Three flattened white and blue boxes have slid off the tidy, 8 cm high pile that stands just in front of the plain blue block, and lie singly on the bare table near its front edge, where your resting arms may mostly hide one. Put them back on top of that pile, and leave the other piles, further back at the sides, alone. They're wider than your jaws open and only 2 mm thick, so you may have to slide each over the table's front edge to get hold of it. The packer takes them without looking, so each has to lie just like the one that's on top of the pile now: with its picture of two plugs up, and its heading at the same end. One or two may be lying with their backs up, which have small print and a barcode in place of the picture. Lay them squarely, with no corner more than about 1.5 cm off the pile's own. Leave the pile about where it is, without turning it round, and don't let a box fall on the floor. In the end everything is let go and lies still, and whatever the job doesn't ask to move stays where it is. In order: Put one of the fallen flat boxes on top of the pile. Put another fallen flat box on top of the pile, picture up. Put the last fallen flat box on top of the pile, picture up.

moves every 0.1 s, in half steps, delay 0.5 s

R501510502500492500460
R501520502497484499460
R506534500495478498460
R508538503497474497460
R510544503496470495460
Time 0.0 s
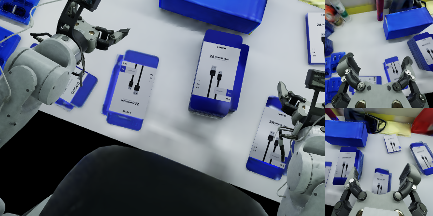C581 R581711299517555582598500480121e555707178 L466708340540556573587502450120e386692241

R508548503494466496460
R510548505494466496460
R513546506496468495466
R508548505496466495482
R507550506496466495500
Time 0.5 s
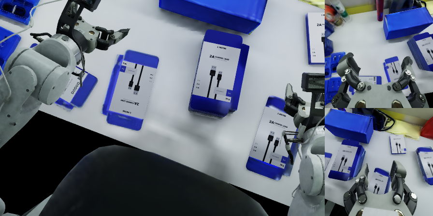C581 R580717300501556583600498500056e561705176 L466708340540556573587502450120e386692241

R508548505496466495500
R507548506496466495500
R507546506496466495500
R507546506496464495500e559462537
R507546508498464494500e559458544
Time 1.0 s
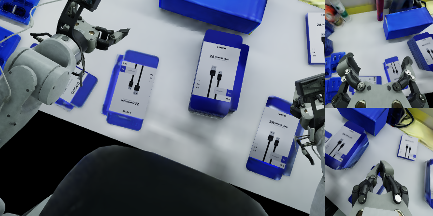C581 R581729301478559577595494531000e572701178 L466708340540556573587502450120e386692241

R512550504497464493500
R507548506496466495500
R513550501495466491500
R513548499496470491500
R513540499497476493500
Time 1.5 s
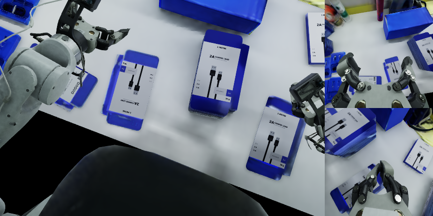C581 R581741302456562566579492560000e583695187 L466708340540556573587502450120e386692241

R507528502499484496500
R505522502499490496500
R501520502499492498500
R500518500499492498500e501482532
R501516502499492498500e503478531
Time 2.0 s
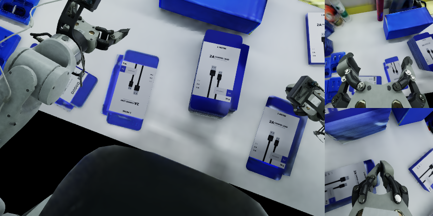C581 R582752303442564550558489581000e595681201 L466708340540556573587502450120e386692241

R506510498499494496500
R504510499
R500512500500496500500
R500516500500494500500e492492529
R501510502
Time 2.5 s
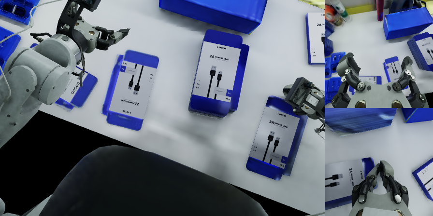C581 R582757303439565545550489586000e595678210 L466708340540556573587502450120e386692241

R503508497
R502508495
R502508495
R502508495
R502508495
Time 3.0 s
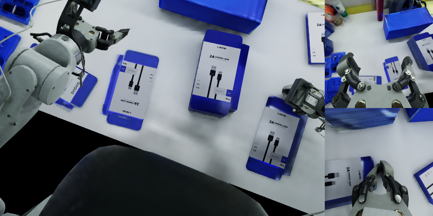C581 R582760303437565543547488587000e594676215 L466708340540556573587502450120e386692241

R502508495
R502508495
R502508495
R498506484
R494504472
R488504457
R483504451
R482504447e528480449
R479504446e525476454
R481504443
R481504443
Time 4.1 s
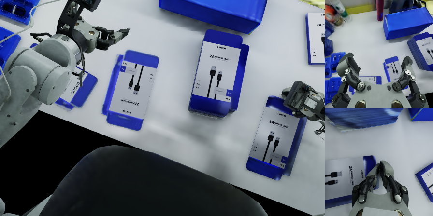C581 R582760301438566542547488588000e597675211 L466708340540556573587502450120e386692241

R479504446
R480504448
R487504464
R491504471
R492504473
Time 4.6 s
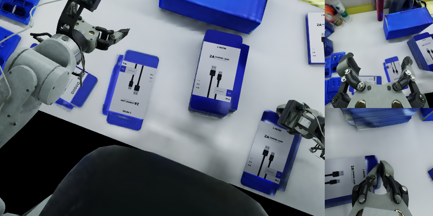C581 R577760289438566543547488587000e602671199 L466708340540556573587502450120e386692241

R494504479
R496482489
R498460494e513470489
R501466502e511474494
R503488501
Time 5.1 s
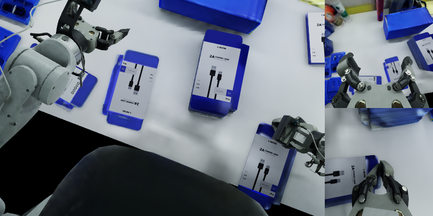C581 R574760280438566542547488588000e605668191 L466708340540556573587502450120e386692241

hold
hold
hold
hold
R494492500506500500500
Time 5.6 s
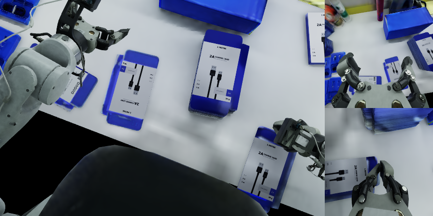C581 R573755278437566542547488588000e606664188 L466708340540556573587502450120e386692241

R489486500515500501500
R474480493526500505532
R463478488531500508532
R452478482531502508524
R450480481531504508506
R447480479533506507500
R451480478534508504500
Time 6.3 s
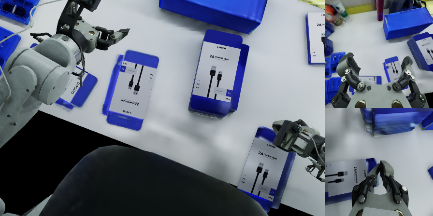C581 R572752279438562548547481586004e607663186 L466708340540556573587502450120e386692241

R452480475531508503500
R455480477531508503500
R459480477532510501500
R461482476532512499500
R464480473529514498500
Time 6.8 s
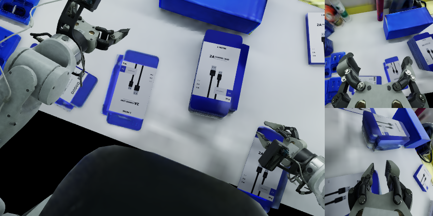C581 R562745277438540568552457574031e607662179 L466708340540556573587502450120e386692241

R468480472529514498500
R475482469528516494500
R478482465525518493500
R486484463524520491500
R491486459524520489500
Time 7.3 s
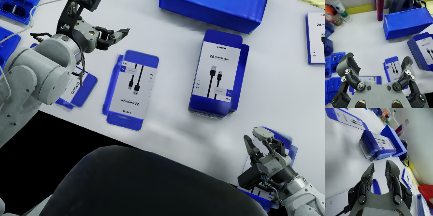C581 R553738274447517583558436550031e605664175 L466708340540556573587502450120e386692241

R500490449518522487500e475522452
R506494442515522484500e451526405
R517506432509524479500
R526514422505526474500e415514367
R523514438502520482500e430506400
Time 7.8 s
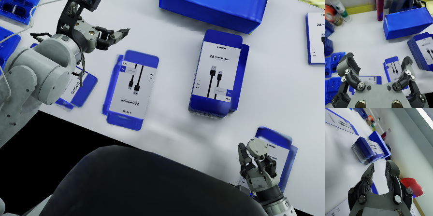C581 R550732267462497593558421521031e602668171 L466708340540556573587502450120e386692241

R527526436495518481500e445492423
R524532433493514477500
R516528440495510481500
R512534442490506480500
R510538443488506479500
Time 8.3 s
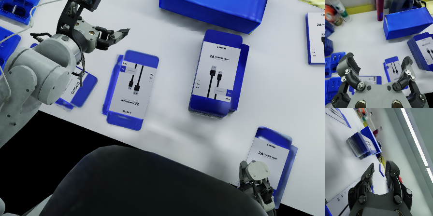C581 R551730254476489597546411502031e591673153 L466708340540556573587502450120e386692241

R509538445488504481500e449490455
R506524466493502488500e449498462
R509522473494502489500
R505520474494500489500
R503522473492500490500e461498476
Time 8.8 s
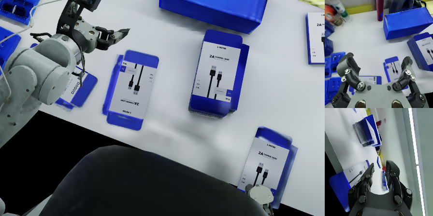C581 R555737240483498599529404503031e580670139 L466708340540556573587502450120e386692241

R502518478495500491500e452500475
R506514481495502493500
R505514485495502493500
R503512486496502495500
R501512487496500495500e463504486
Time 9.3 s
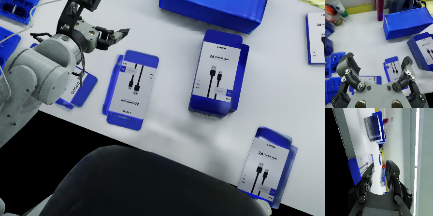C581 R555743232483506598518402509031e572669132 L466708340540556573587502450120e386692241

R501510487e456504485
R507510489498502494500
R506508493
R505504496
R503502497
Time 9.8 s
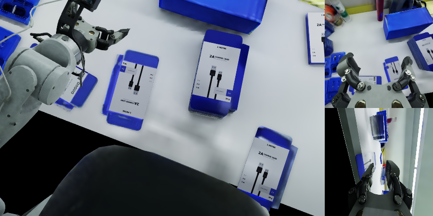C581 R555746228484510598512401512031e565669129 L466708340540556573587502450120e386692241

R503502497
hold
hold
hold
hold
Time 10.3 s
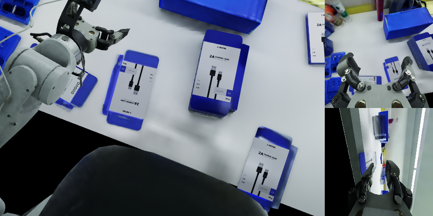C581 R555747227484511598510401513031e560670127 L466708340540556573587502450120e386692241

hold
R499524479495498493500
R497546458492498486500
R498544460492498486500
R499544475500498489500e458532507
R503548484507498491500e439556521
R509542507509502496500
R517526528511504500500
R517510540511502500500e457550533
R520502542508502499500e476536528
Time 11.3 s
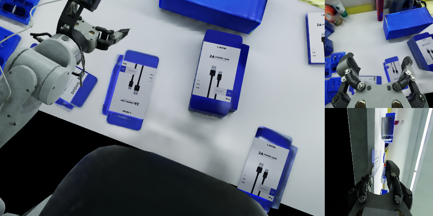C581 R555755219483517597501401517031e556672127 L466708340540556573587502450120e386692241

R518498536506502500500
R513498527
R504500516503500501469
R498498507502500499469e488508507
R496498501502498499481e487506505
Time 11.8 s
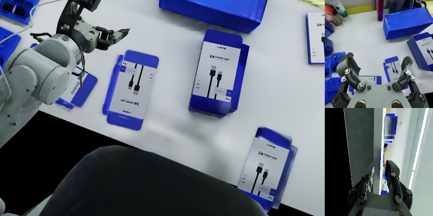C581 R556762222483510598499401510031e544684133 L466708340540556573587502450120e386692241

hold
hold
hold
R499484509
R499466515
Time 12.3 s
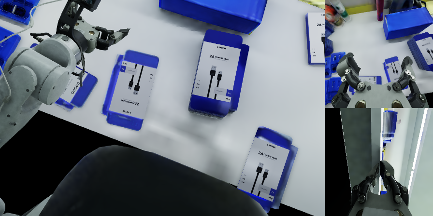C581 R558762227483508598499400508002e543687136 L466708340540556573587502450120e386692241

R497444531502496499499
R493434543502494499499
R487424563504494500499e477488490
R481422574504494500499e477494496
R476420584506494500499
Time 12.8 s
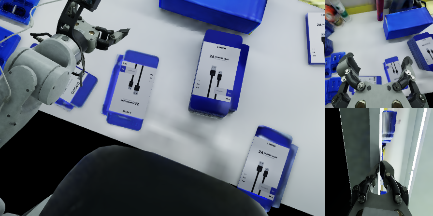C581 R559760228483508598500400508002e541687135 L466708340540556573587502450120e386692241

R471424588504494499499
R466440579504494500499
R466450568506494500499
R468462561e518514513
R479472540e526506505
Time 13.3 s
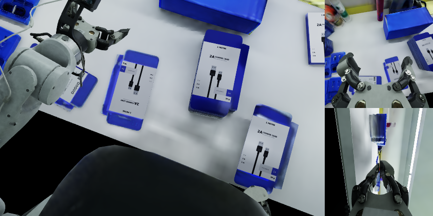C581 R556746240479507598500400507002e538683132 L466708340540556573587502450120e386692241

R469478537503494501499
R461482549
R456472559504496500499
R451484557504494500499e526526529
R445498553504494500499e537526531
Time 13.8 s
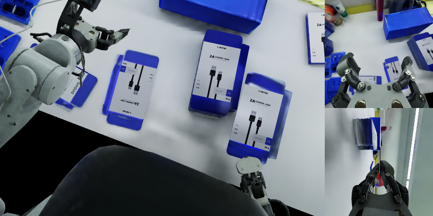C581 R549732259476505597499400505002e539686135 L466708340540556573587502450120e386692241

R442508545503492501499
R454514537
R468518529e528520528
R474518523e542514525
R475514518502494499499
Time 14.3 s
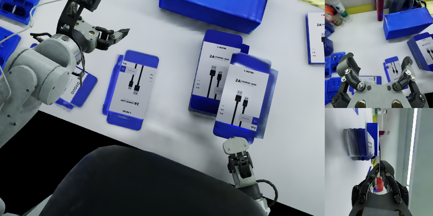C581 R539729272473504596500400504002e542691140 L466708340540556573587502450120e386692241

R482508513
R492508512
R493510511e541504519
R493508511e552502519
R490508508
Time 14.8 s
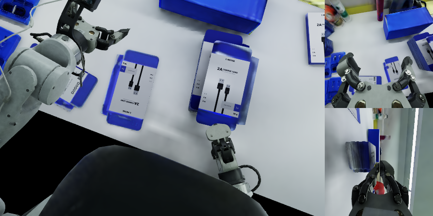C581 R530733279471503596500400503002e548696147 L466708340540556573587502450120e386692241

R492508507
R495508508e526504518
R494504507e534500517
R495500504
hold
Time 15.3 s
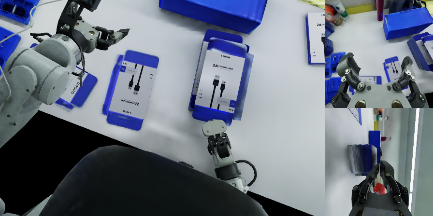C581 R529736282470503595500400503002e554698151 L466708340540556573587502450120e386692241

hold
hold
hold
R496508506501498502499
R495518510
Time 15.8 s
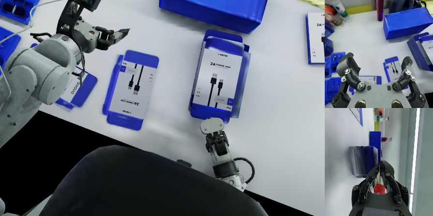C581 R528738283470503595500400503002e558698154 L466708340540556573587502450120e386692241

R497522510e520506524
R498520505e527502522
R498512501501496497517
R498504501501498497517
R500500500500500500514
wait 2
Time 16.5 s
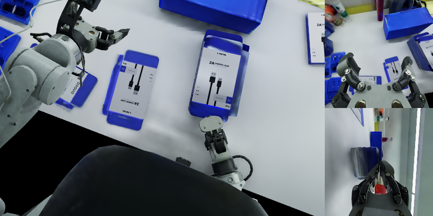C581 R527741285469502595501400502002e560699157 L466708340540556573587502450120e386692241

hold
hold
R495500487497500499500
R495500474495500498500
R498500471491502505500
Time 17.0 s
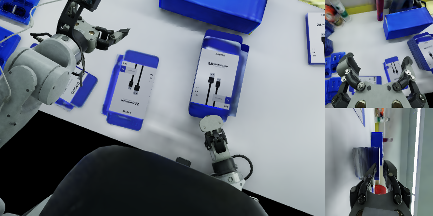C581 R527742285468502595500400502018e562699158 L466708340540556573587502450120e386692241

R499500475490504512500e527482486
R503500486489508521482e526486495
R502500493487508527482
R504496500486510531492
R504496499487510533500
R506498500489512532500
R506498500488514530500
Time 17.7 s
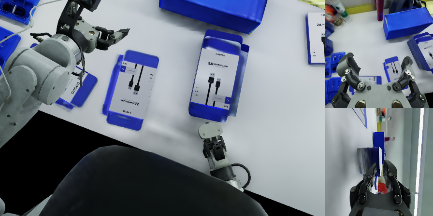C581 R527742280471506595507401509014e564696154 L466708340540556573587502450120e386692241

R506498500488514530500
R507496502489514532500
R509498512492512529500
R508498521496512523500
R511498528498514518500
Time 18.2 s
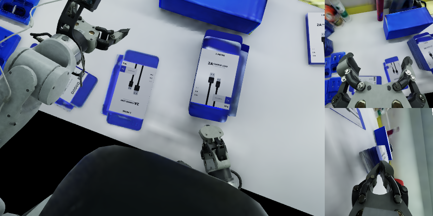C581 R527742279477511597536408518000e564695152 L466708340540556573587502450120e386692241

R511500530498516518500
R511500530497514516500
R510500526499512513500
R506496500494510517500
R501494474486506525500
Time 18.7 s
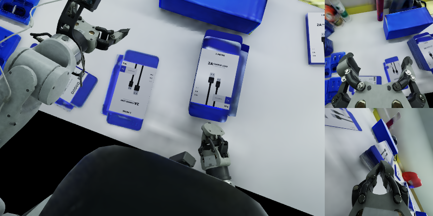C581 R528742281485513598559422520000e559697152 L466708340540556573587502450120e386692241

R495480465485506527500
R497464469484506525500
R498454477485506527500
R501450487487508527500
R504468494492506514500
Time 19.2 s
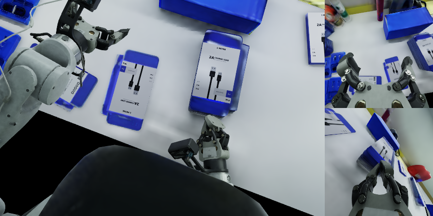C581 R529741285493516598573434516000e554699153 L466708340540556573587502450120e386692241

R504486499
hold
hold
hold
L495510498500508500460
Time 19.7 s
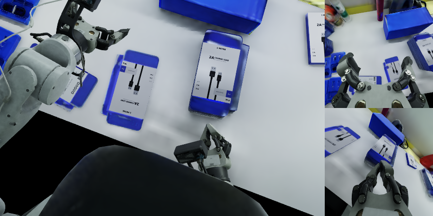C581 R528733279493528596587455520000e554694145 L466708340540556573587502450120e386692241

L490518495499516503460
L476534494498522505460
L473538491500528504460
L466548489498530505460
L464550490498534507460
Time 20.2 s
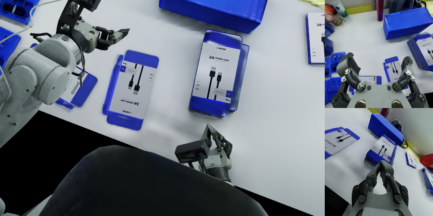C581 R528732279493528596587456519000e554693145 L466708339541555572586502449114e385692241

L462550491500534506460
L462550491500534506467
L464552490498534507483
L464550490498534507500
L467548491500534506500
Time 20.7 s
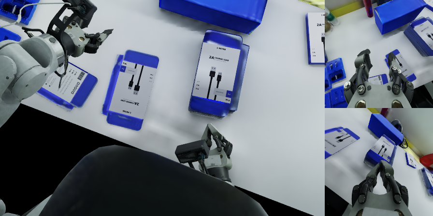C581 R528732279493528596587455519000e554693145 L462716337557557559570504429040e377686238

L467548491500534506500
L469546491500536504500
L467546493500536504500
L468546495502534506500e496474551
L470546494502534506500e497470555
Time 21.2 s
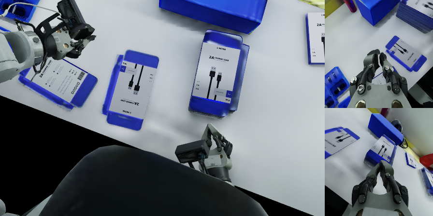C581 R528732279493528596587455519000e554693145 L455728333571559538543507410000e371678242

L466548489500536506500
L469546492501534504500
L470544494501534504500
L469544492502534506500
L475540497502528506500
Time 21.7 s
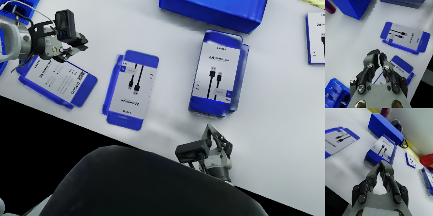C581 R528732279493528596587455519000e554693145 L448739330577562514511510401000e371674251

L485536499503522503500e527490548
L494526500503516501500e521488539
L492522501501512502500
L496520501501508502500
L498518501501506502500
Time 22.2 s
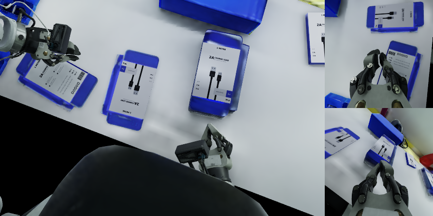C581 R528732279493528596587455519000e554693145 L440751326576565491478511403000e375670265

L498514501500506500500
L499510503
L501510502500504500500
L501512502e513494518
L501514502500504500500e516494520
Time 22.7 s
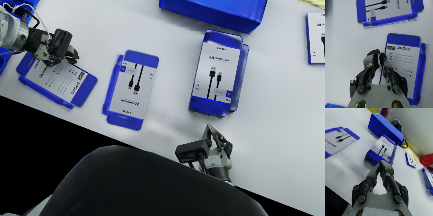C581 R528732279493528596587455519000e554693145 L439757326573566483467512406000e380670272

L497512499
L497508499
L497508497
L497508497
L497508497
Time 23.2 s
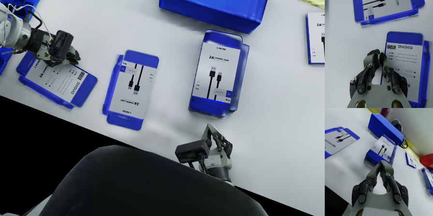C581 R528732279493528596587455519000e554693145 L439760326573565480463513408000e383670275

L497508497
L497508497
L497508497
L497508497
L491506488
L487504482
L480504469
L478504465
L477504462
L476504460
L475504458
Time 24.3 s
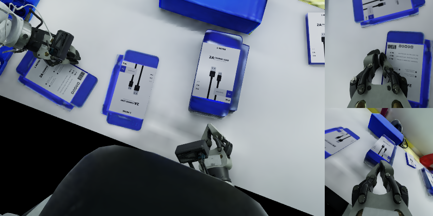C581 R528732279493528596587455519000e554693145 L438760325573565479462513408000e383669276

L475504458e473474487
L478504459e474472488
L477504462
L486504475
L489504483
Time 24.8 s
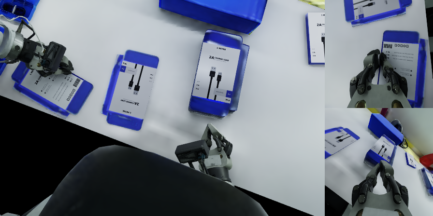C581 R528732279493528596587455519000e554693145 L434760318573565479462513408000e376666271

L491504482
L492482486
L495460493
L498466501
L500488500
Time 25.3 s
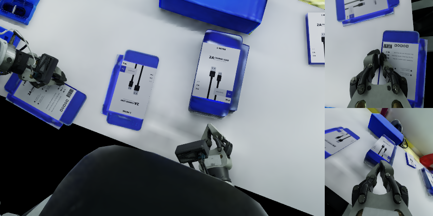C581 R528732279493528596587455519000e554693145 L430760310573565479462513408000e371661268

hold
hold
hold
L499496496506500493500
L497490497510498488500
